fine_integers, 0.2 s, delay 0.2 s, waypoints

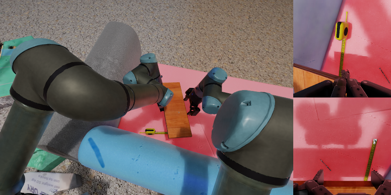R 645 -123 158, -9 22 -97, -94 -33 1, 87. L 593 14 176, -36 -35 -87, 84 28 -46, 0. Camera 196 6 1024, 46 11 -88, 24 -97 0
64464,-12261,15837,-24438,17421,3025,8742,59347,1423,17580,-16571,-24317,7749,2

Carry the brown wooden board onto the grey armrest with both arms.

63857,-9984,16921,-24375,17381,3087,8734,59409,2829,19096,-16724,-24328,7832,1
